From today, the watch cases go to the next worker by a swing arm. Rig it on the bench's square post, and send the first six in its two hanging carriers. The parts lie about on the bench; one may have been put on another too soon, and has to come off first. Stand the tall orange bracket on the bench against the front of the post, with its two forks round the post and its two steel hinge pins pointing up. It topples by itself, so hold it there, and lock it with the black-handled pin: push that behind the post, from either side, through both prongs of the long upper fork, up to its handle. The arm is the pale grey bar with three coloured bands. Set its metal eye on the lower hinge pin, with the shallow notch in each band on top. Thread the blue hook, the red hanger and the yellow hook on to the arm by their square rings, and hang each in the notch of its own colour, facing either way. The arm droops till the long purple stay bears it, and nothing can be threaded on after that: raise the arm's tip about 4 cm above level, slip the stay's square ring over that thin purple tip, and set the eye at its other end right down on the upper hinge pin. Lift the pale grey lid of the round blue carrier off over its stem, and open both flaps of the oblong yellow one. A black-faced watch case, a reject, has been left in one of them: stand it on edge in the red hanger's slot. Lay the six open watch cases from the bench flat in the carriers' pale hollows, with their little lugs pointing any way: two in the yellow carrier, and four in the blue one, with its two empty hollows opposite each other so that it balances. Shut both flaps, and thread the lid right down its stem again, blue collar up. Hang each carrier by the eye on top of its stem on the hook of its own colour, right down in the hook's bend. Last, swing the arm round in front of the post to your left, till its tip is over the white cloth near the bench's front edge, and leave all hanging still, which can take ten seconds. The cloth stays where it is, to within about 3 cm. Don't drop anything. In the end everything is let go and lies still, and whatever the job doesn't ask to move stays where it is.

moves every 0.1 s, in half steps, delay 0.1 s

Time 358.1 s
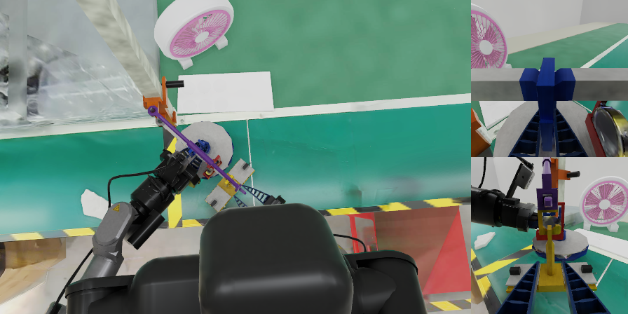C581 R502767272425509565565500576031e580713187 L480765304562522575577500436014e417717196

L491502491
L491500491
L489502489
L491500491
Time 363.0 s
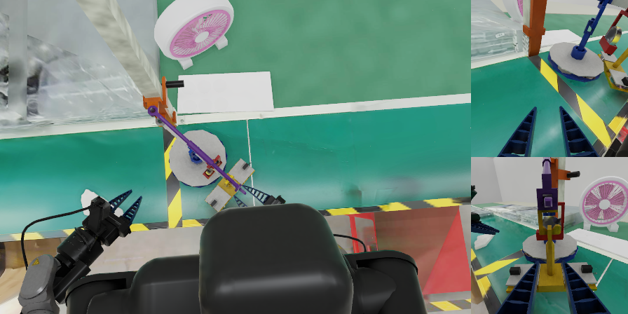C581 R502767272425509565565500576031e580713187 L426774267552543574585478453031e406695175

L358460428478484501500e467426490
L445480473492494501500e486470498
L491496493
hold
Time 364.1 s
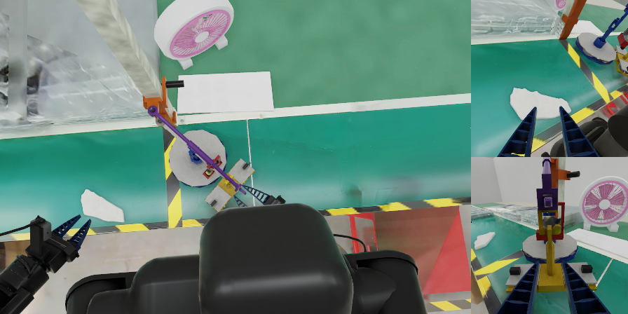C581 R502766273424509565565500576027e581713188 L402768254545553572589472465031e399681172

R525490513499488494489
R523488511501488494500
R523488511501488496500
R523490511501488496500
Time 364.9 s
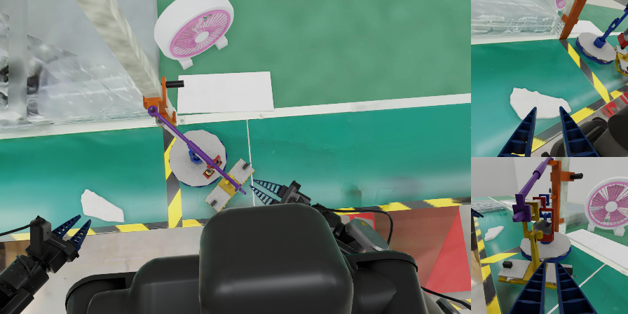C581 R511762277416514552552498585012e598708199 L402768254545553572589472465031e399681172

R523488513499488494500
R519488510501488496500
R521476525501478492495
R526466536498470488495
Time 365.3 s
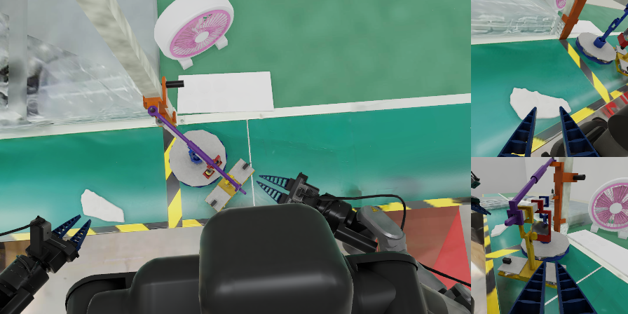C581 R516759280411517543543498590010e606704208 L402768254545553572589472465031e399681172

R502450549502464486500
R474442549502464486500
R453434552504464486500
R447434552504464486500
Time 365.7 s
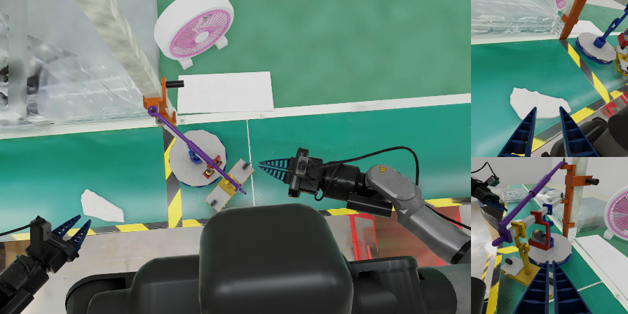C581 R514750288406526520521498598005e615695230 L402768254545553572589472465031e399681172

R443438549502464488500
R444444547502464488500
R454468532503472490500
R462486515505482495500
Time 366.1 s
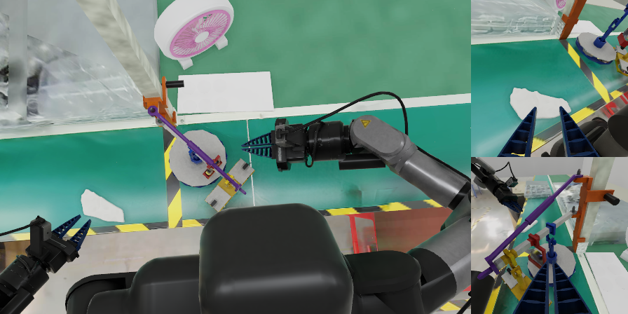C581 R503739297406534497496498600005e611688254 L402768254545553572589472465031e399681172

R469500502501486494500
R472500500499488496500
R475500503501488496500
R482502502501490496500
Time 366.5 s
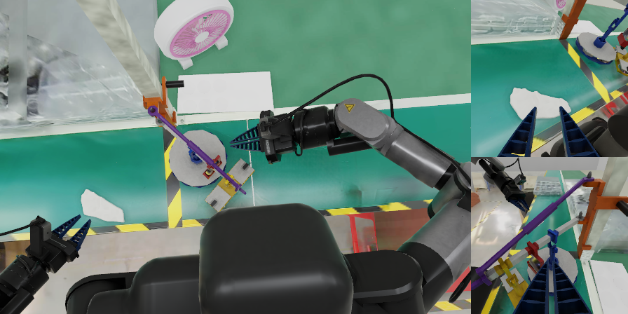C581 R497738297408538487485498599005e606688263 L402768254545553572589472465031e399681172

R482504500500492498500
R484506496500494498500
R484508496498494498500
R486508498
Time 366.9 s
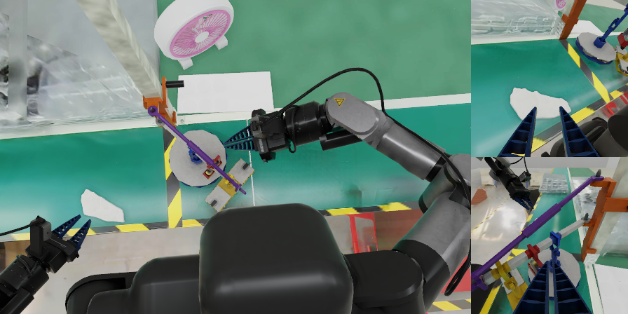C581 R494739297410539482480498598005e602688266 L402768254545553572589472465031e399681172

R488506498500496498500
R490506497500496498500
R490504497500496498500
R490506497498496498500
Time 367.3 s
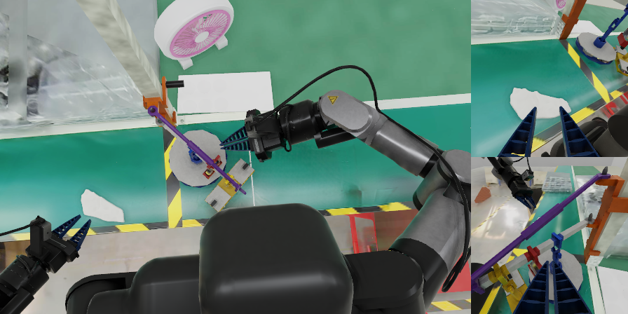C581 R492740296411540479477499597005e599689268 L402768254545553572589472465031e399681172

R490506499
R492504499500496498500
R494504497
R494504499
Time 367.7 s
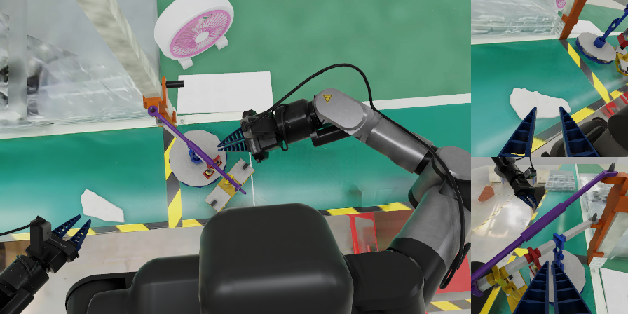C581 R490741296412541477474499597005e597689270 L402768254545553572589472465031e399681172

R494506499500498500500
R492504499500496500500
R492504499
R492504499500498498500
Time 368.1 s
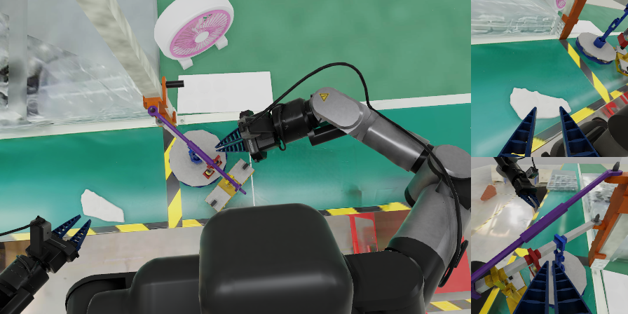C581 R489741295412541475472499596005e596689271 L402768254545553572589472465031e399681172

R494506497
R492504497500496498500
R492504497
R496502501
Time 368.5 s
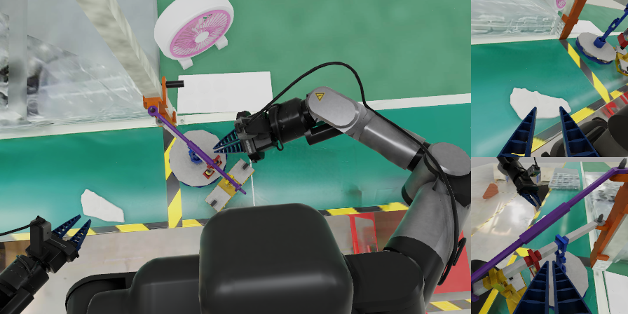C581 R488742295413542473470499595005e594689272 L402768254545553572589472465031e399681172

hold
hold
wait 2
R488506497
R479510491
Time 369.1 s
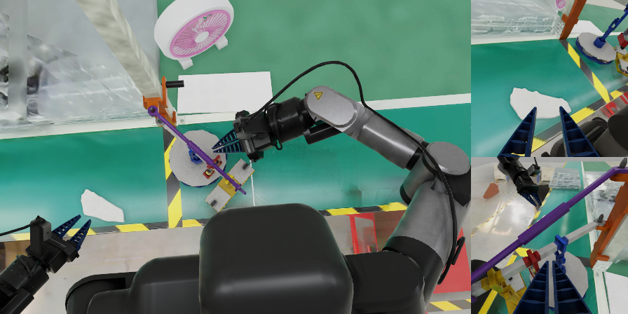C581 R487742295414543473470499595005e594690272 L402768254545553572589472465031e399681172

R475512489
R477510491
R481506492498502500500
R487502492
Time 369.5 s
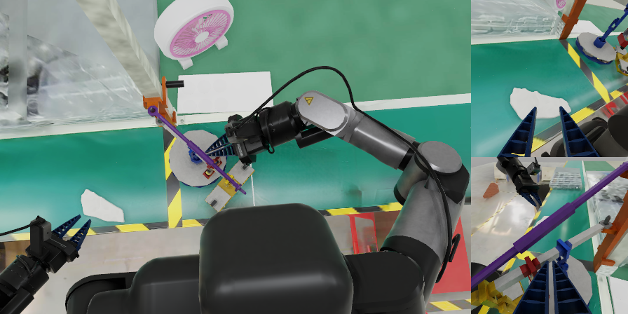C581 R483745293414543473470500596005e591691273 L402768254545553572589472465031e399681172

R489500489500502500500
R490500487500504500500
R488500482500504500500
R486502480500506500500
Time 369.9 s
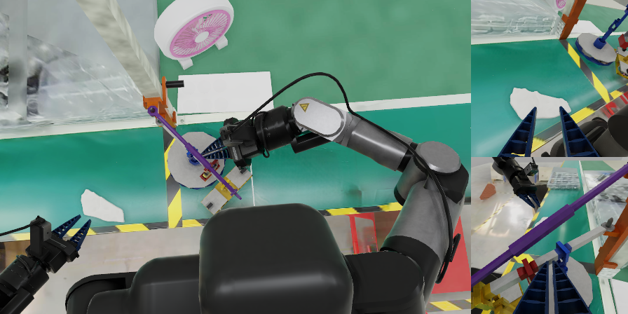C581 R480745291413543475473500596005e591692272 L402768254545553572589472465031e399681172

R485502478500506500500
R485502478500506500500
R482500480500506500500
R480500479498506500500
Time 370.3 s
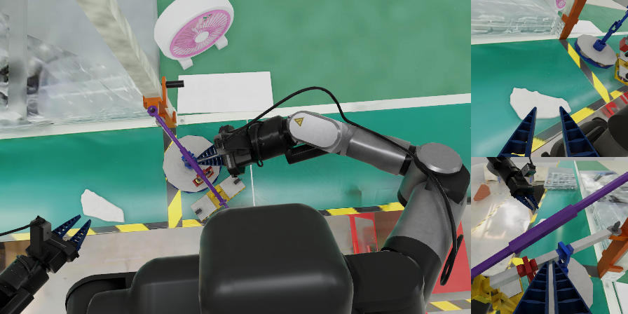C581 R476745288412543480477500597005e592692272 L402768254545553572589472465031e399681172

R480500481500504500500
R480500481500504500500
R476498483500506502500
R474498483500506502500
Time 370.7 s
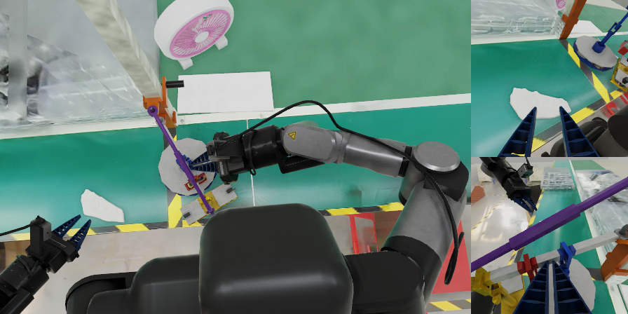C581 R472745285411543484482500598005e592691272 L402768254545553572589472465031e399681172

R476498483500504500500
R476498483500504500500
R474498485500506500500
R474498485
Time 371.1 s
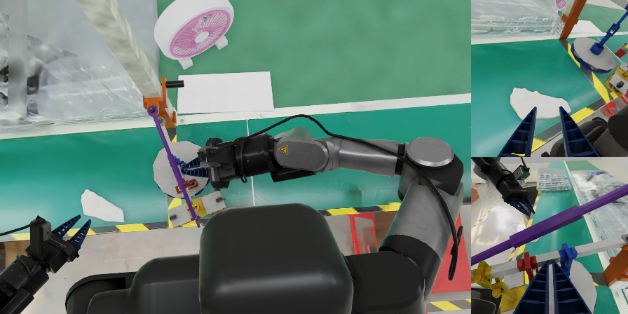C581 R467745282410543489488501599005e589689275 L402768254545553572589472465031e399681172

R473498487502504500500
R473498489500506500500
R473498487500504500500
R473498491502504500500
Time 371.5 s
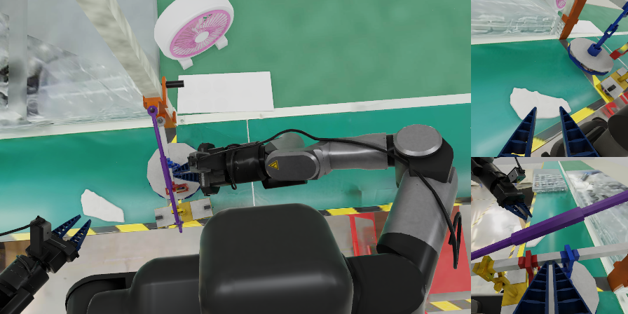C581 R462745280410542492492501600005e584685280 L402768254545553572589472465031e399681172

R473498491502504500500
R473498491
R473500492500504500500
R472500498500506500500
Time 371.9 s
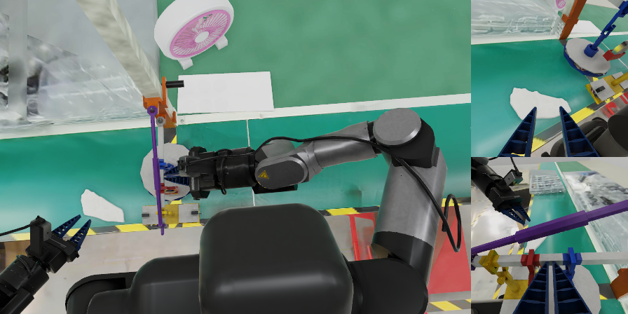C581 R456745279409542496495501600005e575678286 L402768254545553572589472465031e399681172

R474500497502506498500
R474498501502506500500
R472498496500504500500e476508501
R471500502500506500500e480514499
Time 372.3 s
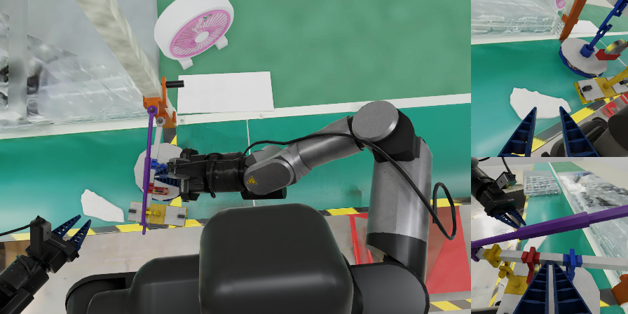C581 R451745279410543500500500600005e567675289 L402768254545553572589472465031e399681172

R471498502498508502500
R473498505500508502500
R473500505502506500500
R475500507500506500500
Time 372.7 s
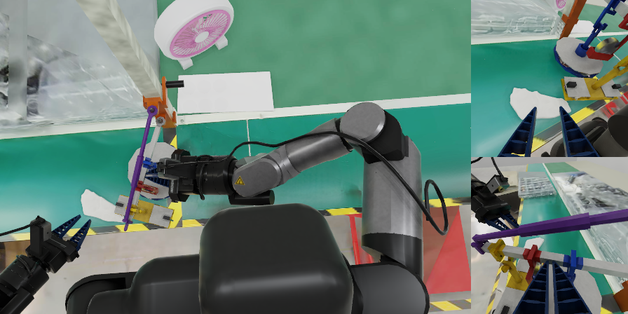C581 R445745280409542505505500600005e562677289 L402768254545553572589472465031e399681172

R483498504e495514495
R485498506500504500500e499518494
R485500508498506500500
R483498508
